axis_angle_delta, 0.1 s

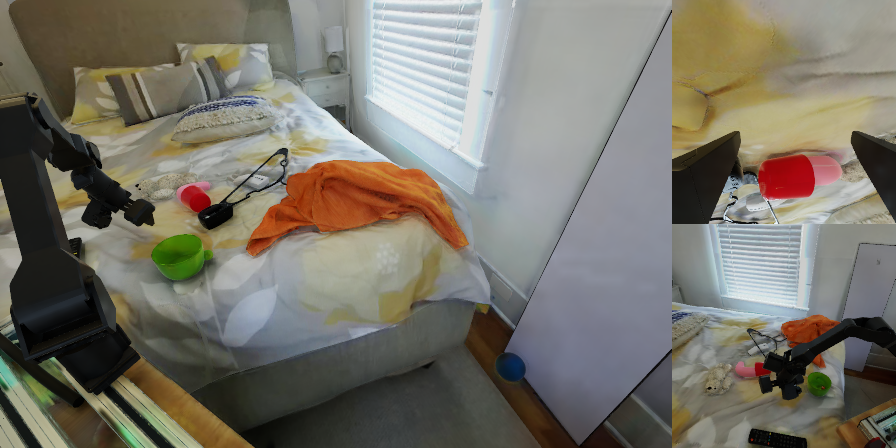R 445 -286 80, 18 -39 -90, 98 5 18, 86. Camera -428 26 535, 47 -66 -58, -84 -53 -8

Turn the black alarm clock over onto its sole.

position: -5.8 -8.6 0.6; rotation: -0.75 0.66 -0.09 9.1; gripper: 8.6
